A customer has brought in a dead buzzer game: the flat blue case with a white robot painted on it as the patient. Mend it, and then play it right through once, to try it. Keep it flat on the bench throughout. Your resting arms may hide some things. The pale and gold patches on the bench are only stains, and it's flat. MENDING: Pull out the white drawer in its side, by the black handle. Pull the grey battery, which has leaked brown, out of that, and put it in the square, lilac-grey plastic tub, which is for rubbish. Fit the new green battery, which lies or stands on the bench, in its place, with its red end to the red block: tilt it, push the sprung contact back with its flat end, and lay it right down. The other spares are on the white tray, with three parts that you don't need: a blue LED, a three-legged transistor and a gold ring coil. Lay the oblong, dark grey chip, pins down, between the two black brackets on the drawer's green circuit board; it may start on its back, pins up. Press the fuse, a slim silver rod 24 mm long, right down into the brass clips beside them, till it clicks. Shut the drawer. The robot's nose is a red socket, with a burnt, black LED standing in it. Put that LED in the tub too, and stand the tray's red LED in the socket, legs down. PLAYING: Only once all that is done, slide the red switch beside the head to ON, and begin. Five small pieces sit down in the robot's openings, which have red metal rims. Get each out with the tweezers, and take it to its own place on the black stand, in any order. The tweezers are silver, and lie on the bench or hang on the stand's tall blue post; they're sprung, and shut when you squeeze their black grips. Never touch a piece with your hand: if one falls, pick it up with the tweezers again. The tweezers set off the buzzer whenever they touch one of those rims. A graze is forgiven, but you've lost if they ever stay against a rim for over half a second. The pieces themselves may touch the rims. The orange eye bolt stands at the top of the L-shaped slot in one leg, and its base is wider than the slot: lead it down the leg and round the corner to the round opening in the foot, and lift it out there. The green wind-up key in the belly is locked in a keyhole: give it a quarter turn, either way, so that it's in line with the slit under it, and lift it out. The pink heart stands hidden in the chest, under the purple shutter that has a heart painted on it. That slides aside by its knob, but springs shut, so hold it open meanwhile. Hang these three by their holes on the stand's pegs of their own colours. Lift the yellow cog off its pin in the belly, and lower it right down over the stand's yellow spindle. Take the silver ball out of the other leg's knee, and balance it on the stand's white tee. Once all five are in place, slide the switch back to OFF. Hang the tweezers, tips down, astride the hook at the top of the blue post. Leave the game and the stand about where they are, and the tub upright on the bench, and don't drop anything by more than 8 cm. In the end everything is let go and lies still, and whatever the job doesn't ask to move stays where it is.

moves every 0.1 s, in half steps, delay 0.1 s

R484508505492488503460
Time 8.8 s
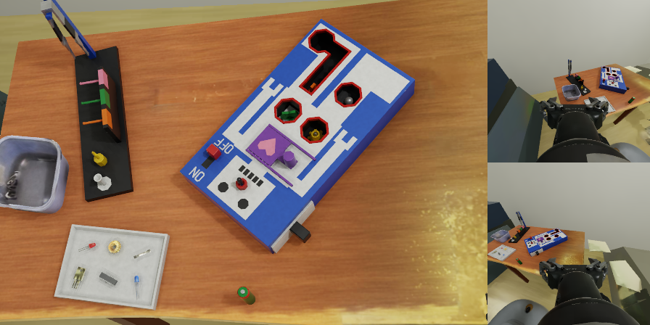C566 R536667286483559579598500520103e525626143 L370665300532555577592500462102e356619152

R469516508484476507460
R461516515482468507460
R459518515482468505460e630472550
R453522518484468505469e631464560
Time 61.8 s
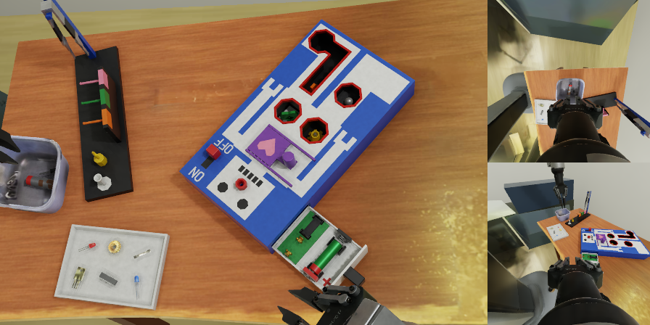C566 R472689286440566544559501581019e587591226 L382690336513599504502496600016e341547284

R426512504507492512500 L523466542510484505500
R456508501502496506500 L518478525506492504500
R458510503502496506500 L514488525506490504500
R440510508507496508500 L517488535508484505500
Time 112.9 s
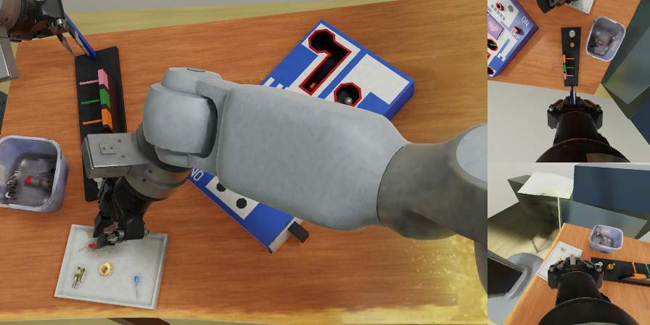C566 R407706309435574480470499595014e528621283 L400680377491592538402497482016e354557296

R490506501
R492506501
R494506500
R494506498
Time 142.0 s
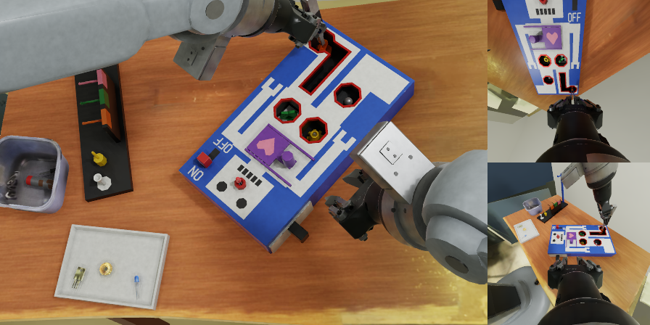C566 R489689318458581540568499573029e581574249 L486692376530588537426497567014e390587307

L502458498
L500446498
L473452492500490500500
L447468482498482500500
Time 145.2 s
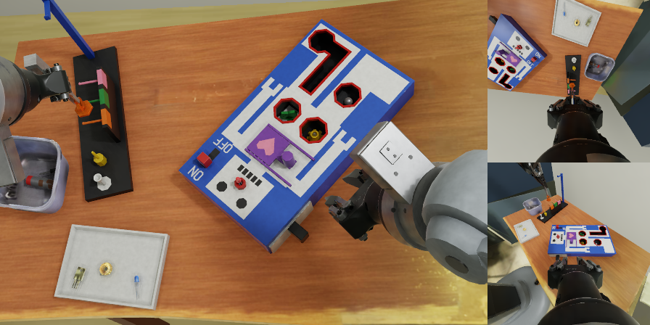C566 R489689318458581540568499573029e581574249 L403675351489588546402497482014e332580283

L467506488
L489522491
L498534494
L494534494
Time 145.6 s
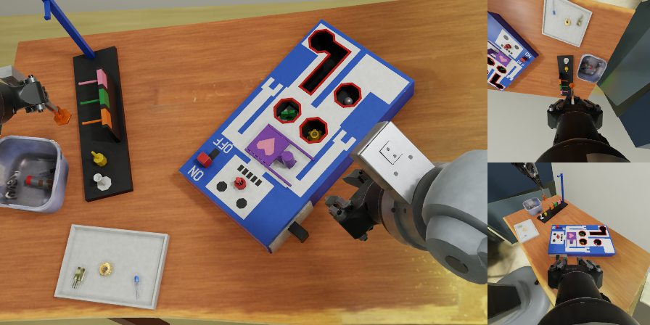C566 R489689318458581540568499573029e581574249 L398679349489588546402498481014e328581279

L498526500
L504522500
L504524498
L502514498
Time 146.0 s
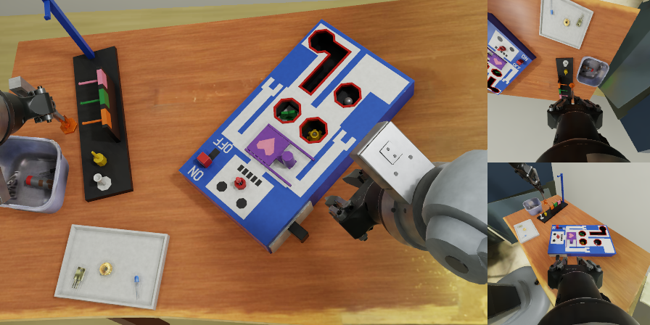C566 R489689318458581540568499573029e581574249 L399683349489588546402498481014e329582280

L504510500
L506508502
L508510501
L508510501
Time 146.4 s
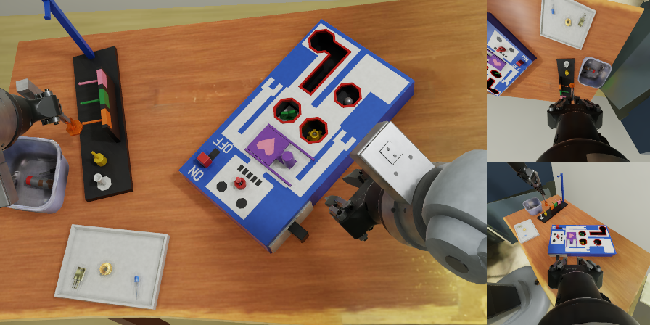C566 R489689318458581540568499573029e581574249 L400684350489588546402498481014e331583281

L510510499
L506506500
L502504500
hold
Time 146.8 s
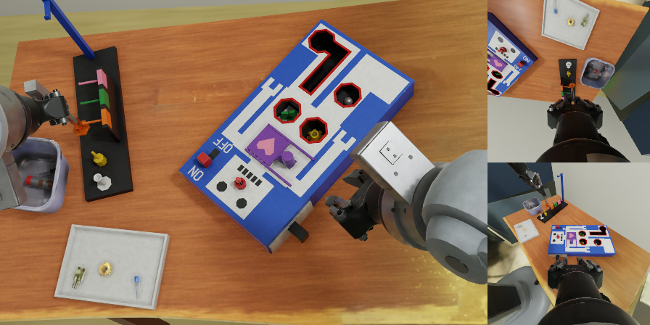C566 R489689318458581540568499573029e581574249 L401685350489588546402498481014e332584282

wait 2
L504500500
L510500501
L514500501
L512502501
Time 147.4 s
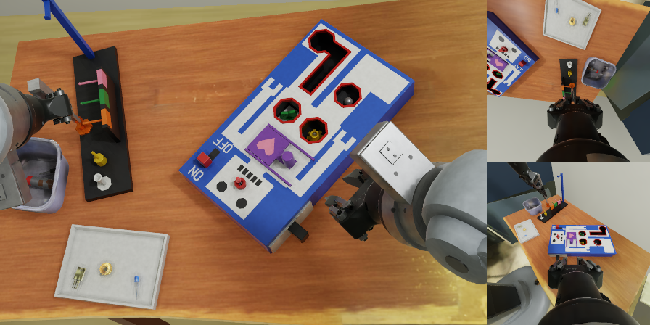C566 R489689318458581540568499573029e581574249 L403685350489588546402498481014e333584283

L510502501
L510502501
L506502500
L508502499
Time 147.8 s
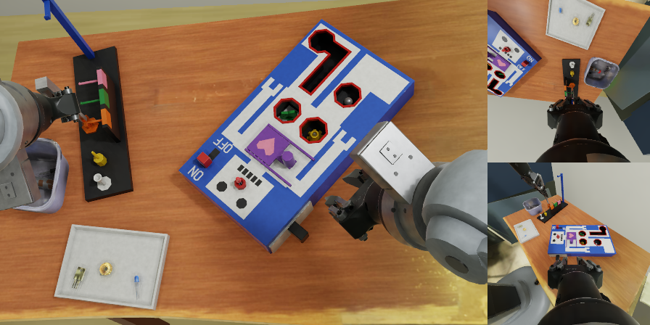C566 R489689318458581540568499573029e581574249 L405686350489588547402498481014e335585285

L508504501
L510504501
L504502500
hold
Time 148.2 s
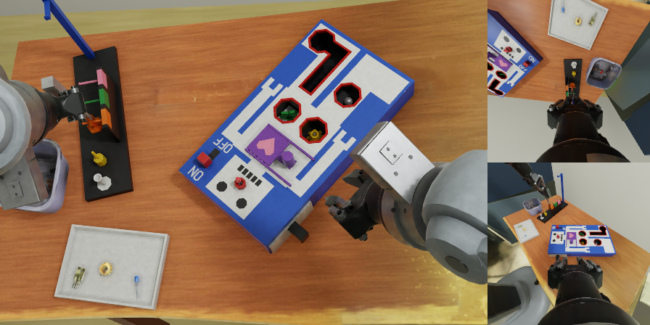C566 R489689318458581540568499573029e581574249 L407686351489588546402498481014e336585286

hold
hold
L500502500498498500514
L500502500498498500507
hold
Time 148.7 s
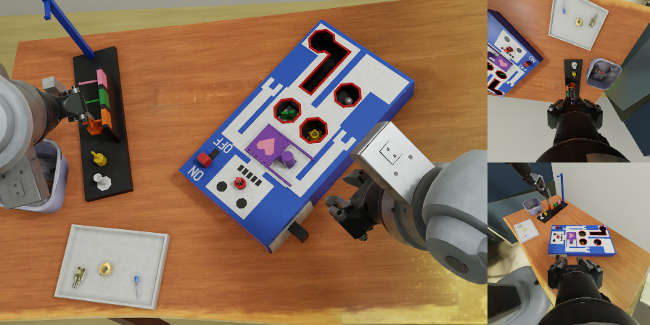C566 R489689318458581540568499573029e581574249 L407686351489588546402498480023e336585286

hold
hold
hold
L498488498
L498478500
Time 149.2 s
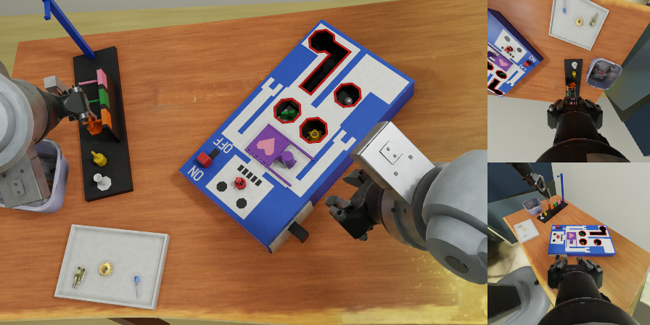C566 R489689318458581540568499573029e581574249 L406686350488588545402497480022e336585286

L502466502
L504464502
L526472502496516502500
L548480502492532505500
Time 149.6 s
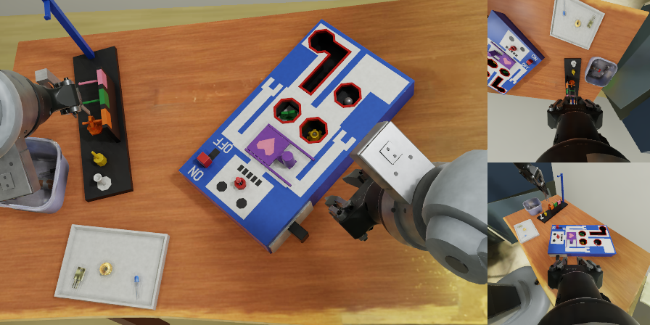C566 R489689318458581540568499573029e581574249 L408680350489589544401496484022e336582286

L560490504490538505500
L556498504490536505500
L556502504490536505500
L555500506492538503500
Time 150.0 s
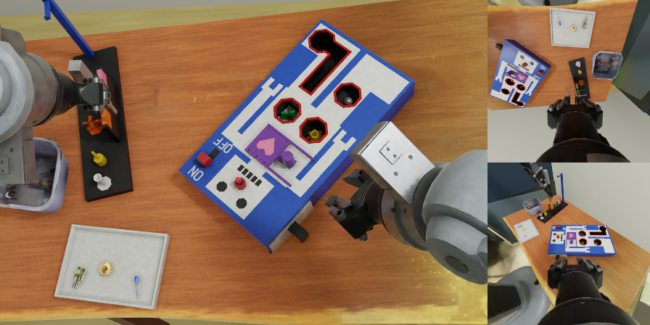C566 R489689318458581540568499573029e581574249 L420680350498592539401492513022e340580289

L555498508492538503500
L553500506492536503500
L557500506494538502500e523500516
L553500506494538500500e523496516
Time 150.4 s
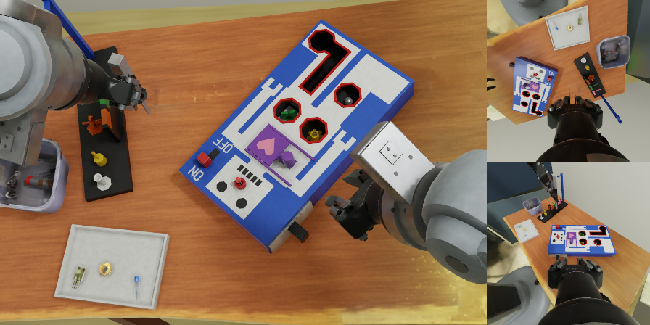C566 R489689318458581540568499573029e581574249 L430680350506594533408492537022e344578293

L556502504494538498500
L553500508496538500500
L553500506498538498500
L553500506498536498500e540464521
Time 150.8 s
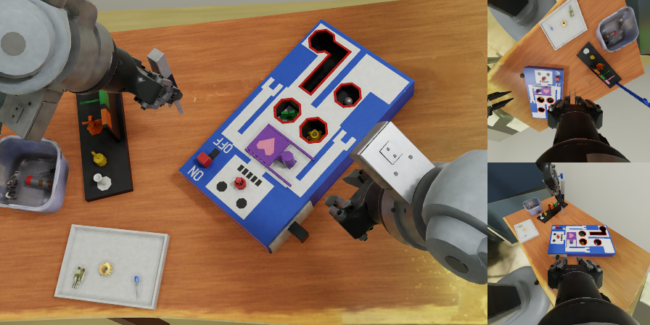C566 R489689318458581540568499573029e581574249 L443681350516595526425495566022e351576296

L552502504498536498500e546456523
L553498510500538498500
L549502506500538496500
L551500506500538496500e550466518
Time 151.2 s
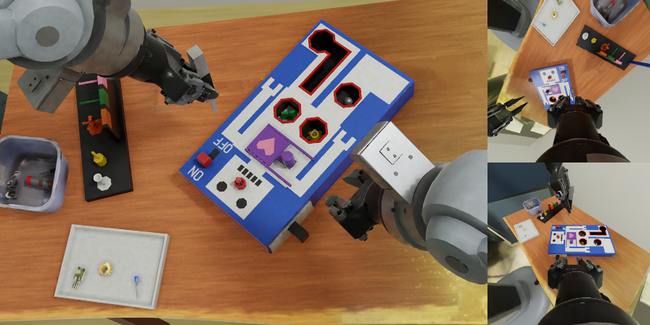C566 R489689318458581540568499573029e581574249 L455681350525595519446498584022e359571300

L553500506502538496500e559456518
L553498512506538496500
L549502508504536494500
L545502507504532494500e551480512
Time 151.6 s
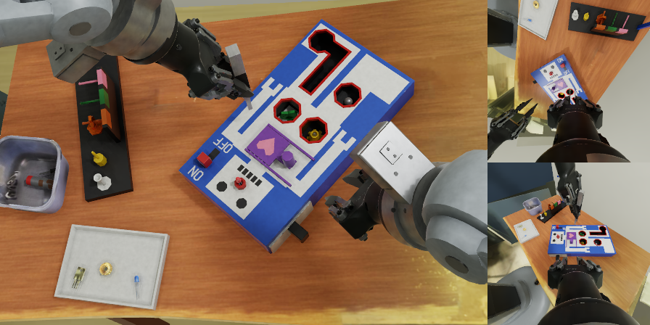C566 R489689318458581540568499573029e581574249 L466682350534593511472499596022e369566303

L529500510504520496500e543480507
L517510509502514500500
L513518507502510498500
L512520503502508498500
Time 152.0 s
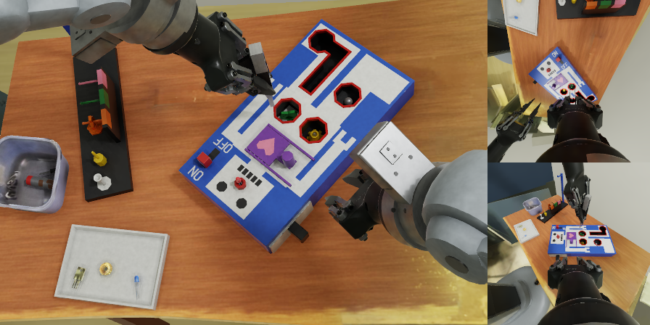C566 R489689318458581540568499573029e581574249 L472684351537592508484497599022e376565305

L506518502500508500500
L508512501500506500500
L506510504502504498500
L506512502500506498500
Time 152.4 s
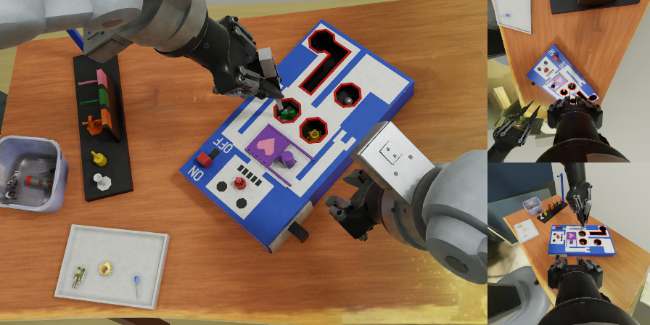C566 R489689318458581540568499573029e581574249 L473686351538592507488497599022e378567306

L506512500
L506510502502504500500
L504506500
L502504500
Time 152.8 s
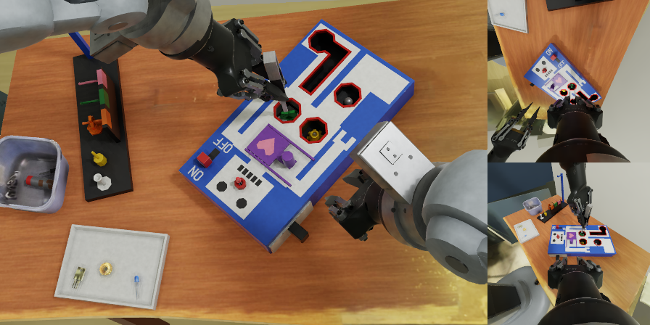C566 R489689318458581540568499573029e581574249 L474689351539592506491497600022e379569306

Le496510500
Le496510500
hold
hold
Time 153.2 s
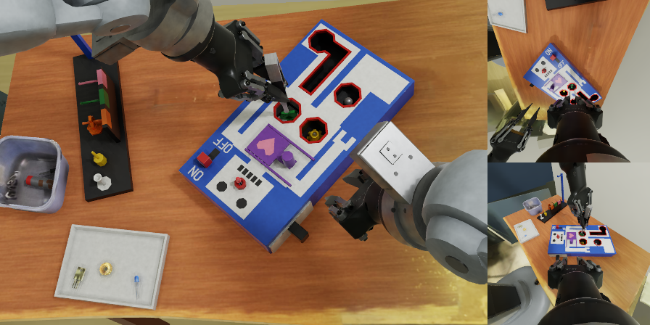C566 R489689318458581540568499573029e581574249 L474689351539592507491497600022e379570306

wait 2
L502500500498502500500
L502504500
L500512502
L500520498
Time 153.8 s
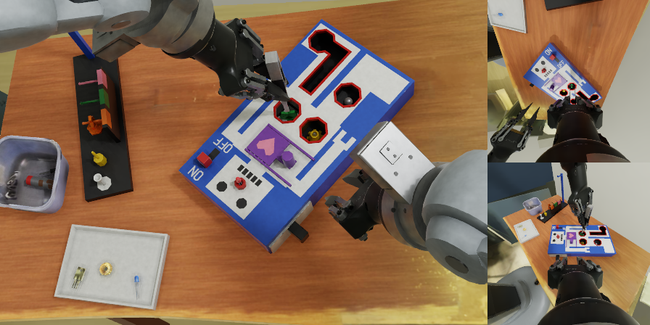C566 R489689318458581540568499573029e581574249 L474689351539592506492497600022e380571306

L500518498
L498516498e492522501
L498516500e490524499
L500514496
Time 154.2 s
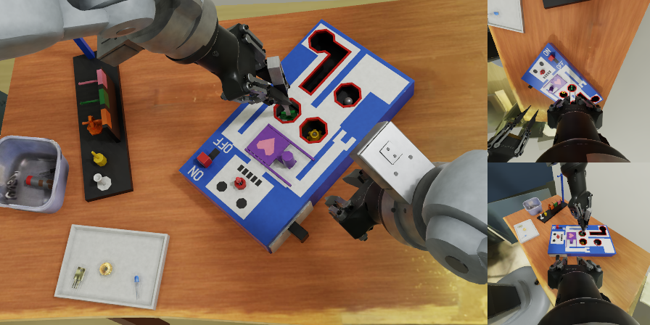C566 R489689318458581540568499573029e581574249 L474692351539592506492497600022e379573306

L500512498
L500512498
L500510498
L500506498
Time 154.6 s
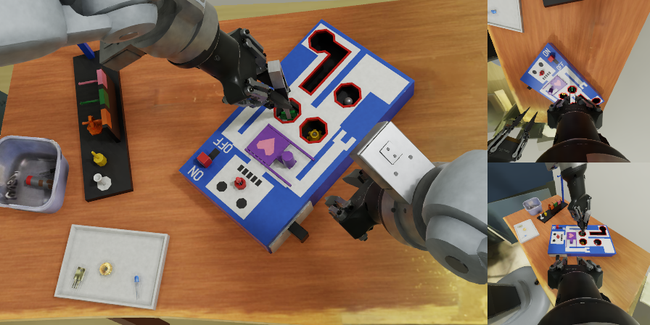C566 R489689318458581540568499573029e581574249 L474694351539592505492498600022e379575306

hold
L498504498
L500504498
hold
hold
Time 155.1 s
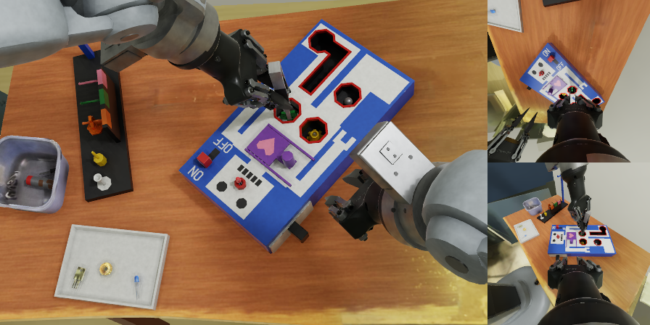C566 R489689318458581540568499573029e581574249 L474694351539592505492497600022e379576306

hold
L498500498500500498488
L498500500500500498488
L498500500500500500491
hold
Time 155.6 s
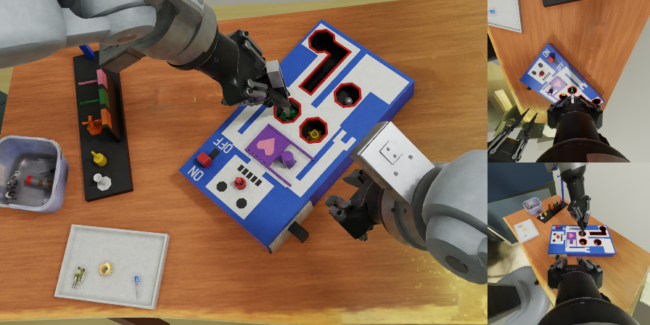C566 R489689318458581540568499573029e581574249 L474695351540592505492498600014e379576306

hold
hold
L500500500500500500505
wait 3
L500500502500484500500
L500500502500468500500
L502502496498462500500
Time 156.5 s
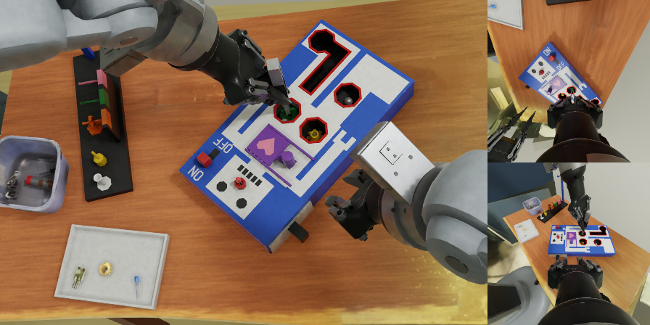C566 R489689318458581540568499573029e581574249 L474694352538592510480497598014e377577306

L502502494498462500500
L504500494500462498500
L503502492500464498500
L503502492500464500500e504502502
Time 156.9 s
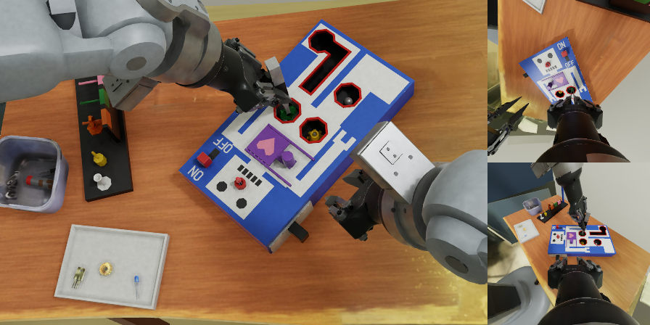C566 R489689318458581540568499573029e581574249 L474694352534592521453497588014e374581305

L504500494498462500500e512496503
L502500496500464500500
L502500498500464500500
L502500496500462500500
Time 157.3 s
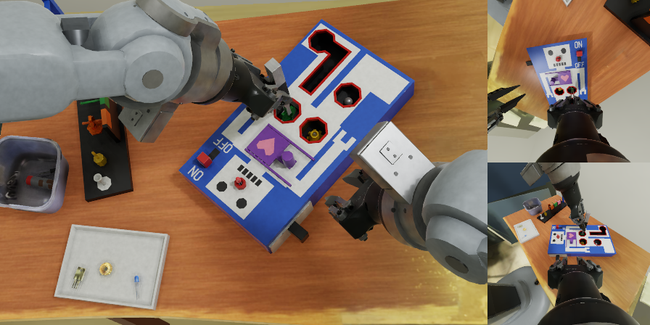C566 R489689318458581540568499573029e581574249 L474695352527592529430498572014e375583305

L502500498500462500500
L502500496500462498500
L502500498500462498500
L502500498500462500500
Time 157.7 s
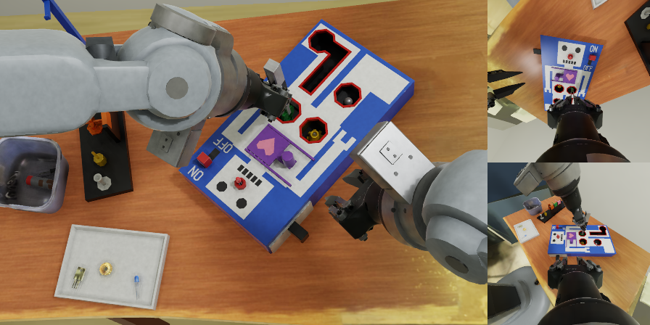C566 R489689318458581540568499573029e581574249 L473695352518592536413498549014e378588305

L504500498498462500500
L502502498498462500500
L500502500500462500500e526540496
L502502500500462500500e528544494
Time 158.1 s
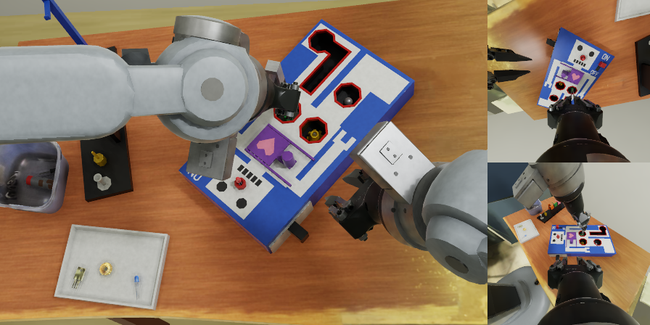C566 R489689318458581540568499573029e581574249 L474694352507592539403497523014e384593305

L502502498500460498500
L500500500500460498500
L500502498498462500500
L500502500498478500500
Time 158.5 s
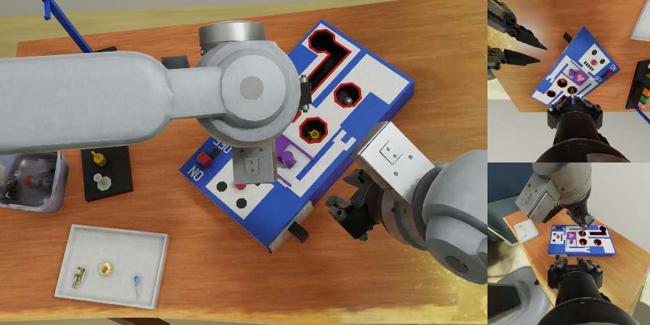C566 R489689318458581540568499573029e581574249 L474694352496592540400498495014e389599305

L500502500500494500500
hold
hold
hold
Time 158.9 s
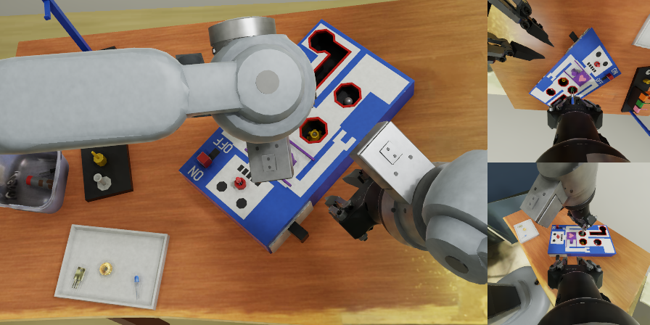C566 R489689318458581540568499573029e581574249 L474695352495592539400498492014e391600304

hold
L500496498
L500490500
L500482500
L500476502
L502472502
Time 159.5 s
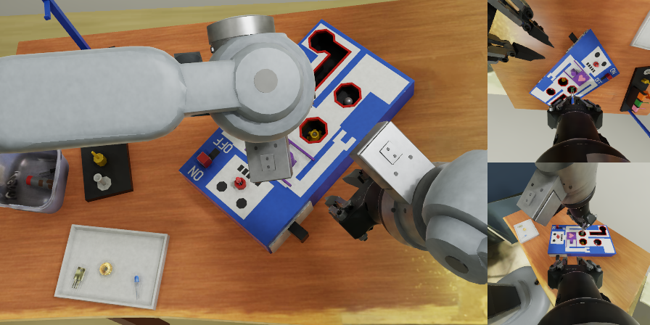C566 R489689318458581540568499573029e581574249 L474692352495592539400498492014e391598305

L502468502e503468508
L502456502e501458508
L502446504
L472458504500498500500
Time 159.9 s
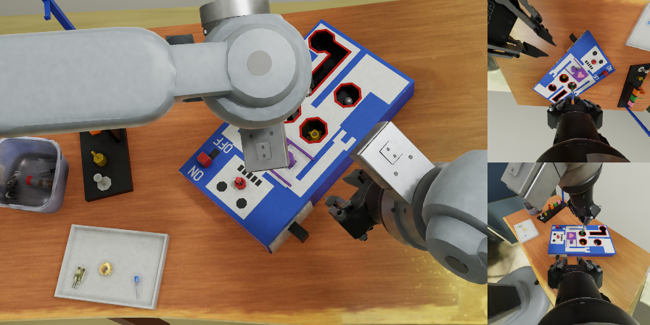C566 R489689318458581540568499573029e581574249 L474684352495592539400498492014e389593306

L444470506
L434480507500496502500
L440484504e450466498
L436490503500498500500e446462496
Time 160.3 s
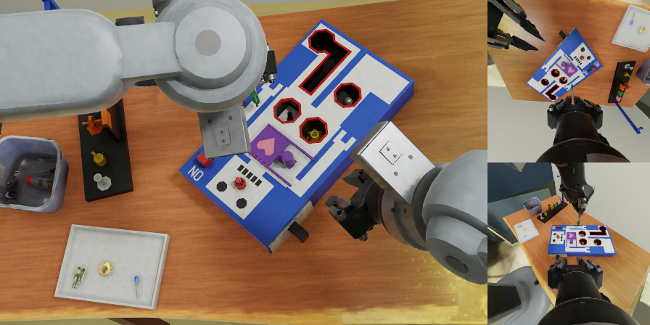C566 R489689318458581540568499573029e581574249 L462680353494592539401497490014e380588306

L425490510
L458494503
L460494503500498498500
L446492504
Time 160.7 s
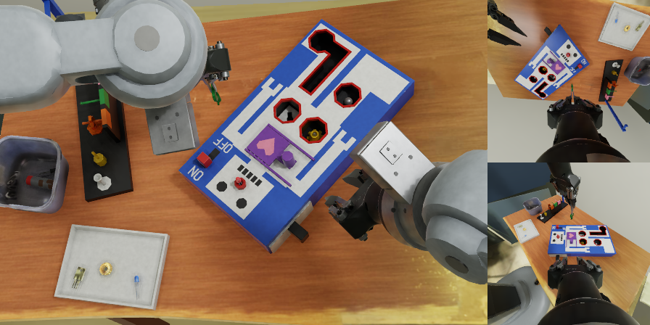C566 R489689318458581540568499573029e581574249 L451679354493592539401498488014e370583304

L425490512500496500500e445468484
L460494505e473468494
L460492505502498500500
L442492504
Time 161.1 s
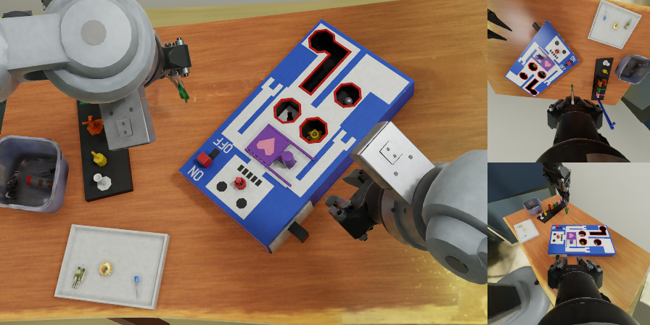C566 R489689318458581540568499573029e581574249 L440678355493592539401498486014e361580301

L425492510500496500500
L458494505
R487500513 L460494505500498500500
R474498526 L444492506
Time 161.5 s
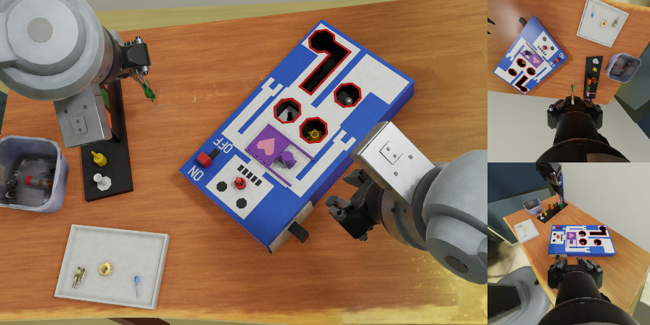C566 R488689318458581540568499573029e581574251 L428677356492592539401498484014e352578297

R466498533 L425490512500496500500
R479500520 L458492505
R479502520 L460492505502498500500
R474504526 L444492506
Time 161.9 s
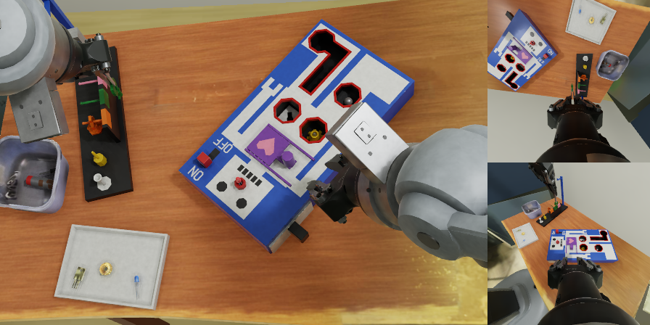C566 R483689323458581540568499573029e577575257 L417676358491592539402498482014e344576292

R466500533 L423494510500496500500
R481500519e489512517 L456494505
R492502507e498510502 L460500499
L449504494
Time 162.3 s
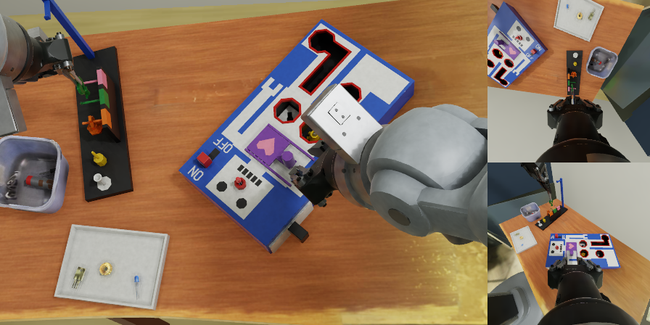C566 R479689327458581540568499574029e575576261 L406676359491592539402498481014e337576287

L437508493
L467518494
L490528497e494522494
L498524498e500522500
